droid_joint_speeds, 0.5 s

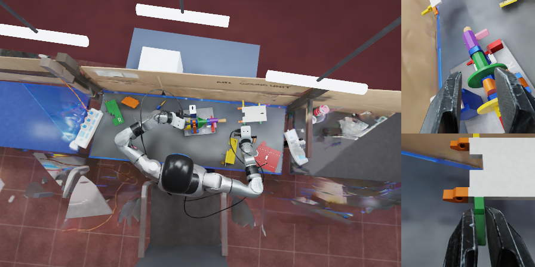R joints 8 -80 10 -17 68 9 -10, 313 -278 93, 87 7 -49, 18 -97 18, 8. L joints -78 75 -69 -17 -49 5 -40, 282 14 175, 16 -84 -52, -90 9 -42, 25. Camera 55 -72 1270, 15 2 -99, 15 -99 0

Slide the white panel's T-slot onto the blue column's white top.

[0.07, -0.22, -0.22, 0.08, -0.02, 0.04, 0.84, 1.00, 0.32, 0.02, 0.05, 0.23, 0.62, -0.86, 0.35, 0.67]
